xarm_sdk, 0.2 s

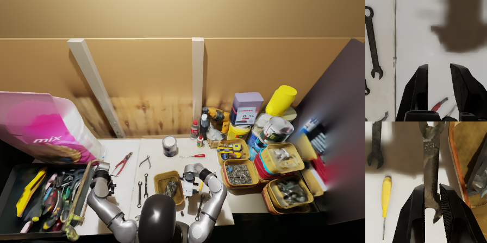R 254 -107 106, -16 0 -99, 8 100 -1, 14. L 206 336 132, -18 -4 -98, -18 98 -1, 21. Camera -50 -61 1051, 66 0 -75, 3 -100 2
right.set_servo_cartesian([253.8, -107.2, 106.1, -179.5, -9.2, 175.2])
right.set_gripper_position(141)
left.set_servo_cartesian([206.1, 335.9, 131.9, -179.6, -10.4, -169.8])
left.set_gripper_position(221)

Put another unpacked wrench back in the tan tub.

right.set_servo_cartesian([254.8, -105.2, 108.1, -179.7, -8.8, 174.9])
right.set_gripper_position(0)
left.set_gripper_position(214)
